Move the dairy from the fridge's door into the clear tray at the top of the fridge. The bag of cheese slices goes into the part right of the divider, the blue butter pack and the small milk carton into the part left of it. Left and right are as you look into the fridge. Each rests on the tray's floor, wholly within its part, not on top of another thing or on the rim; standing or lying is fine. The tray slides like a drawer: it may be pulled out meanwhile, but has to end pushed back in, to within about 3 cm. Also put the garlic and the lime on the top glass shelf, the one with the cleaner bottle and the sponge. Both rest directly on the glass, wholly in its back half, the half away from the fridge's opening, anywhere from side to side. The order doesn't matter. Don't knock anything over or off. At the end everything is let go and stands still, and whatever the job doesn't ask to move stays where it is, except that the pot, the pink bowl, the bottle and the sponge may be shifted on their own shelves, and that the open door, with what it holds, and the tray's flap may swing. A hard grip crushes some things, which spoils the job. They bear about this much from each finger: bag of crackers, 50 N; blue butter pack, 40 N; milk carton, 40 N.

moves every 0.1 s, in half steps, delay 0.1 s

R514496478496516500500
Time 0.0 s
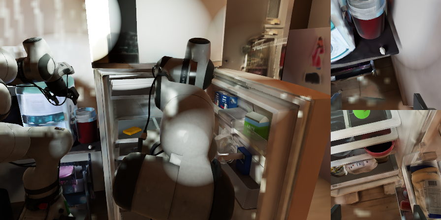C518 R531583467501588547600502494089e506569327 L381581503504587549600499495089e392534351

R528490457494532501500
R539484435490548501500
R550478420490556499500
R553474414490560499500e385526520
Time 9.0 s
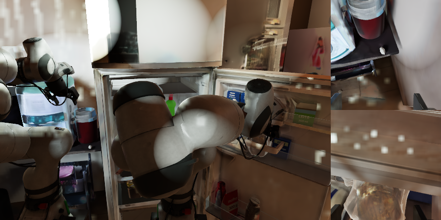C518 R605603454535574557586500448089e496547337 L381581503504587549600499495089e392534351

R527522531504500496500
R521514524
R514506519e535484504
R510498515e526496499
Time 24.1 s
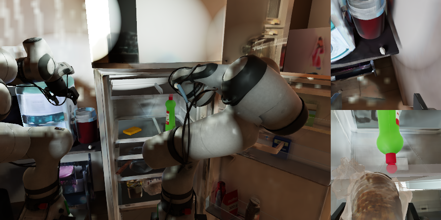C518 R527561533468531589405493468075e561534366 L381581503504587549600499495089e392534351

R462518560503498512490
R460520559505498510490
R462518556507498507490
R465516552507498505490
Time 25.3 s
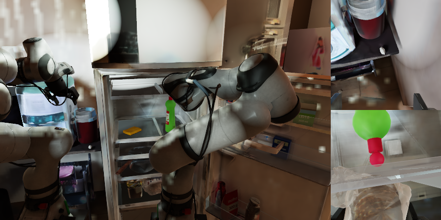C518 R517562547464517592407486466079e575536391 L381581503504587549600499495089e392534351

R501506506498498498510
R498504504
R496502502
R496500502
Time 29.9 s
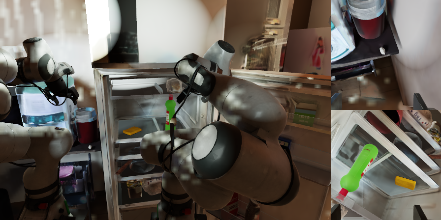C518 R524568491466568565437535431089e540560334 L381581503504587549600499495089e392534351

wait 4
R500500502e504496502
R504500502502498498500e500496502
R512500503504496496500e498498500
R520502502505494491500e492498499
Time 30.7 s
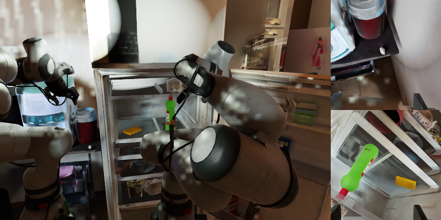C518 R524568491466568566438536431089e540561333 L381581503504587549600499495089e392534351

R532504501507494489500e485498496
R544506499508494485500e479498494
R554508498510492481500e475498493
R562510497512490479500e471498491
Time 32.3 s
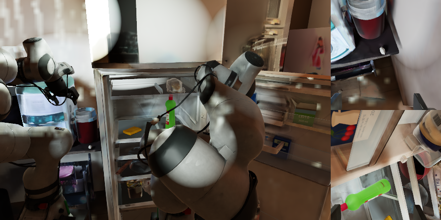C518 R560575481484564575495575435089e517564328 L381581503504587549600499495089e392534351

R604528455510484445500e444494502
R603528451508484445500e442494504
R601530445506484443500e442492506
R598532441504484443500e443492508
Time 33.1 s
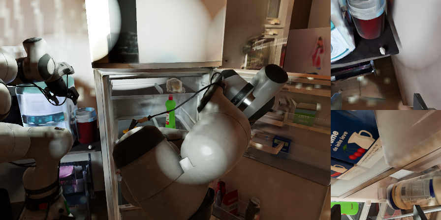C518 R582581465501561579543571445089e499566328 L381581503504587549600499495089e392534351

R579536429494486444500e447488516
R575536428492488447500e450488517
R571536428491488449500e452488517
R567536429491488451500e454488519
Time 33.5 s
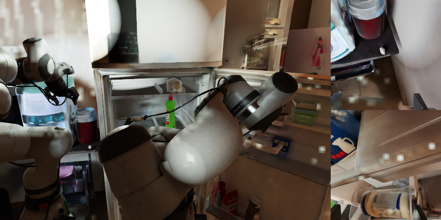C518 R592585453511560579567555449089e490567331 L381581503504587549600499495089e392534351

R561534431489490453500e458488519
R557534432489490455500e460490518
R553532434487492457500e462490518
R550532436488492459500e466490518
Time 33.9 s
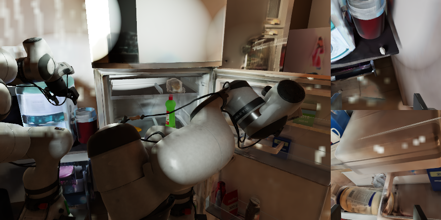C518 R598588444518559579580538453089e483567333 L381581503504587549600499495089e392534351

R544530441488494463500e470490517
R540528445488494467500e474488517
R537528450489496471500e477488514
R534526456489496473500e481488512
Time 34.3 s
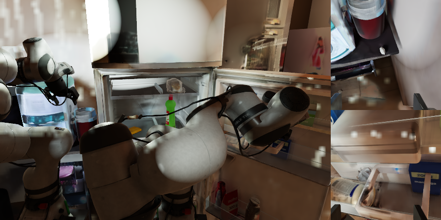C518 R601590437523558578586525456089e478568335 L381581503504587549600499495089e392534351

R530524463490498477500e487488511
R527522469490500481500e491488509
R526518475491502487500e495486507
R522516484493502491500e498486504
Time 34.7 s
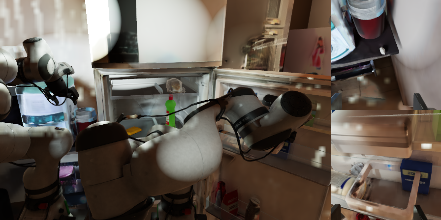C518 R603591433526558577589516458089e476568336 L381581503504587549600499495089e392534351

R521516488493502493500
R521516488495502492500
R521514488495504494500
R521514488495504494500
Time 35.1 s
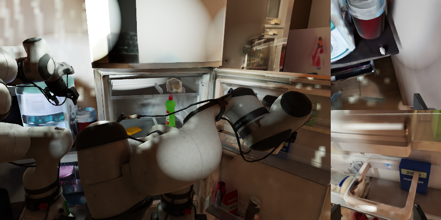C518 R603592433527558577590514458089e475568336 L381581503504587549600499495089e392534351

R515512490496504496500
R509510493
R506506497
hold
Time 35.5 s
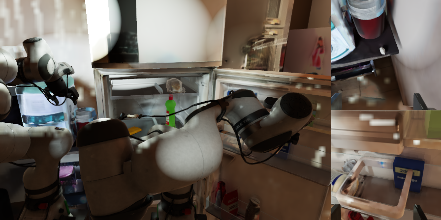C518 R605593431529559575589512456089e476566337 L381581503504587549600499495089e392534351

hold
hold
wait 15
R524506516501508494500
R549514529501518488500
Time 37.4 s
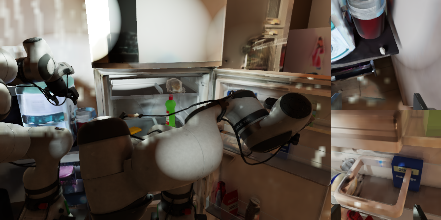C518 R606593431530559575589511456089e476565337 L381581503504587549600499495089e392534351

R545520529501516490500
R554532536497518492500
R567538539497522490500
R556536530495518494500
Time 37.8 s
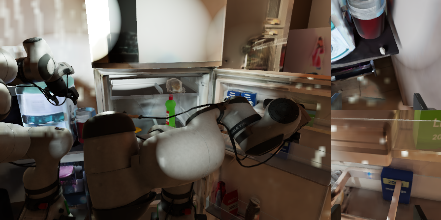C518 R612593436542553574585505448089e479562337 L381581503504587549600499495089e392534351

R556546534494516497500
R560548534494516497500
R560552538496514496500
R557558542496510498500
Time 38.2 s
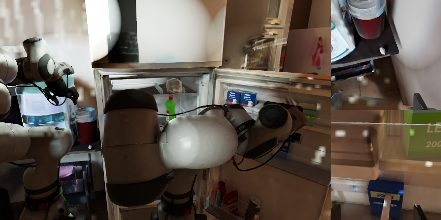C518 R620596441551549571580502441089e489551337 L381581503504587549600499495089e392534351

R551558541496506498500e638412530
R550554539
R548544531494502501500
R549534527494502501500
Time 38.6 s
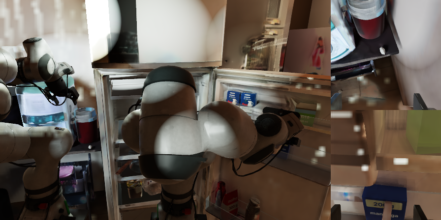C518 R624603448554546571579502439089e505540340 L381581503504587549600499495089e392534351

R549526523492502501500
R545524521492502501500
R538518514492502501500
R531514507492502501500
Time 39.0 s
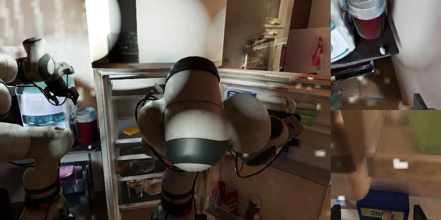C518 R628606453554546571579502439089e517536342 L381581503504587549600499495089e392534351

R526510501492502501500
R524508497494502501500
R522506498
R520506498
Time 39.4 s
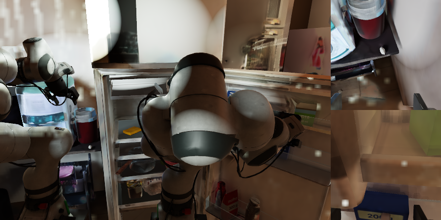C518 R629606453554547570579501438089e519534344 L381581503504587549600499495089e392534351

R518504500494500501460
R512504501496500500460
R508504501498500502460
R502504500498500502460
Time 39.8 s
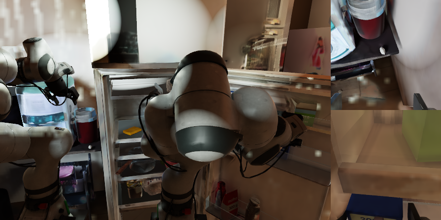C518 R631607453554548569579500438073e521533345 L381581503504587549600499495089e392534351

R500502498500500502460
R498504496500500502460
R498504496500500502460
R498504496500500502460
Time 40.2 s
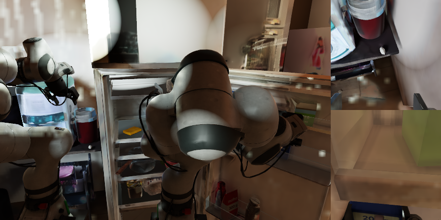C518 R632607453554548569579500438060e521533345 L381581503504587549600499495089e392534351

R498504496
R498504496
R498504496
R498504496
R496490484500496500490
R495476474502492498490
R493456452504488496490
R491436433507486493490
R483414419511486489490
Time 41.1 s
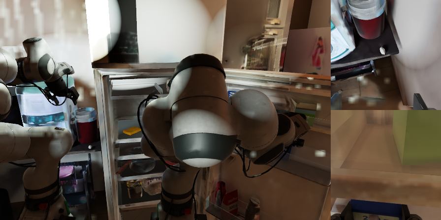C518 R632606450552550569580501440060e517537342 L381581503504587549600499495089e392534351

R477394420516486484490
R469390435516486484490e376680431
R462394450516486484490e394664451
R458404462513488489490
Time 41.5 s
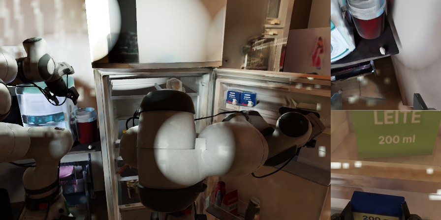C518 R631599437550548572581503442060e502553333 L381581503504587549600499495089e392534351

R456412468511488489490
R449424473508488495490
R441432474506488501490
R430446481503486508490
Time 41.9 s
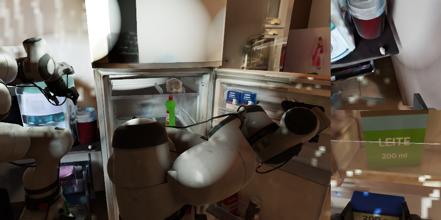C518 R626590432546546576584506445060e491566331 L381581503504587549600499495089e392534351

R420458484499486514490
R413472493498486518490e436526519
R409480498496488523490e440512522
R404486504493488525490
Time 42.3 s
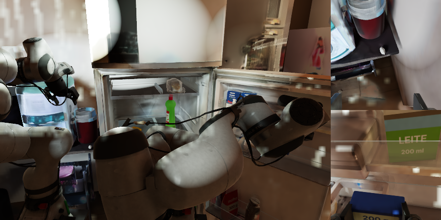C518 R617588430537551578586514450060e484569332 L381581503504587549600499495089e392534351

R402492508491488525490
R414492509492490523490
R424490508494492519490e458494523
R432488507496494515490e460494522
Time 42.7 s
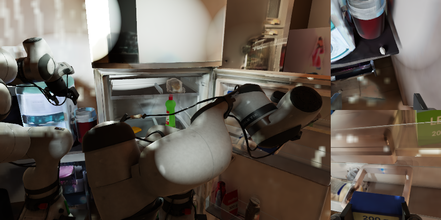C518 R605588432524559577586524455060e480567334 L381581503504587549600499495089e392534351

R442490502495496513490
R450496499495496511490
R456500501495498509490
R462500500495498509490e470488521
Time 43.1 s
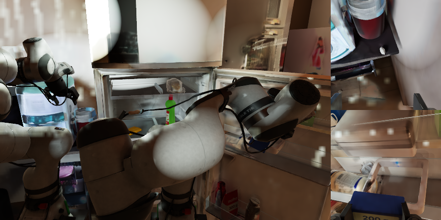C518 R598587433518562577585530457060e477566336 L381581503504587549600499495089e392534351

R464498502495498507490e470486521
R466498500495498507490
R466500498494498505490
R470500497494498505490
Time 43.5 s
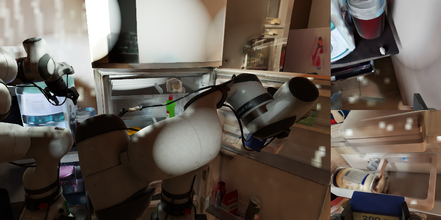C518 R595587434514563576585533458060e476564337 L381581503504587549600499495089e392534351

R475500497e474492519
R481498496e476494517
R485498496
R485500494
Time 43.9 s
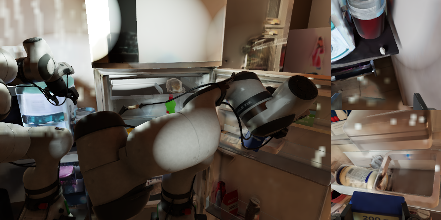C518 R593587434512564576584534458060e475563338 L381581503504587549600499495089e392534351

R485498494
R487498495
R492500497
R494500501
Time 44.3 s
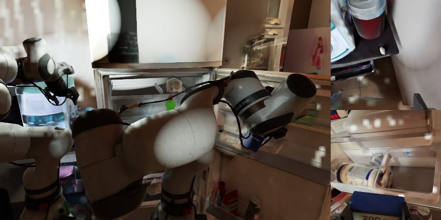C518 R592587433512565575584534457060e473562340 L381581503504587549600499495089e392534351

R496498502
R498498502
R498496502
R500496502
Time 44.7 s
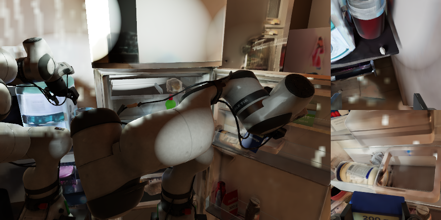C518 R592587433512565575584533457060e472562340 L381581503504587549600499495089e392534351

R498496504e502508496
R497494508504500502490e505508493
R496494519505502506490e511508491
R493492529505504512490e520508484
R488490541506506517490e532508479
R486486556506506521490e543506473
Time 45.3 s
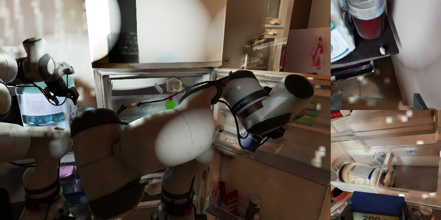C518 R591587435511565575583536457060e473562340 L381581503504587549600499495089e392534351

R483484566507508525490e553506468
R480482575505510530490e563506467
R477480583506512534490e569506465
R473478589506514536490e575506466
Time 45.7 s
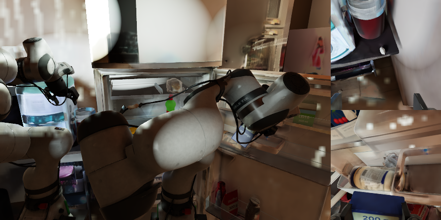C518 R586586444503565576576548456060e481562336 L381581503504587549600499495089e392534351

R466476594506514540490e579506467
R460476597506516542490e583506469
R452476598505516546490e587506471
R444474598503516548490e592506474
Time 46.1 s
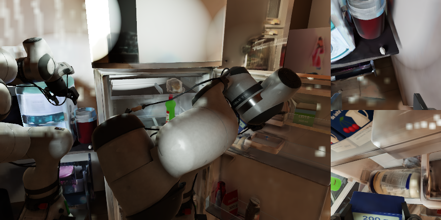C518 R580585456495564577564561453060e490562332 L381581503504587549600499495089e392534351

R436474599501516550490e598506477
R428474598497518551490e601506481
R420474597496518553490e605506485
R413472594494518555490e606506491
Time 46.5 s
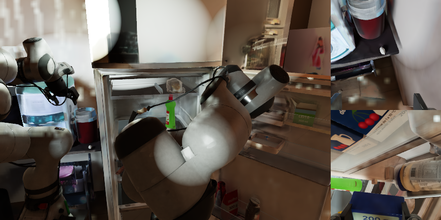C518 R570582469483563576544574449060e503562329 L381581503504587549600499495089e392534351

R407472590492516555490e608506495
R402472585490516555490e609506501
R398472577488516556490e607506507
R393474572486516556490e606508511
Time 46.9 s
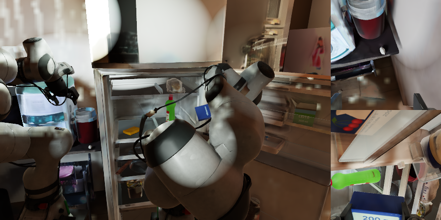C518 R555580481471562573520579442060e518562329 L381581503504587549600499495089e392534351

R390474564484516554490e602508515
R390474558481514552490e601508519
R389474550479514550490e597506524
R390474544479514550490e594506528
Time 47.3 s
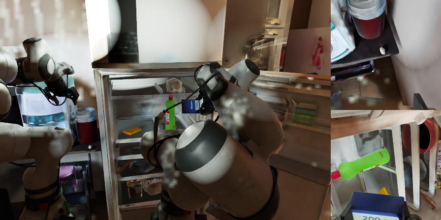C518 R539577489459560569497574433060e532562331 L381581503504587549600499495089e392534351

R393474537479514548490e590506531
R397476531477512545490e584506531
R400476525476512543490e578506534
R406476520478510539490e574506534
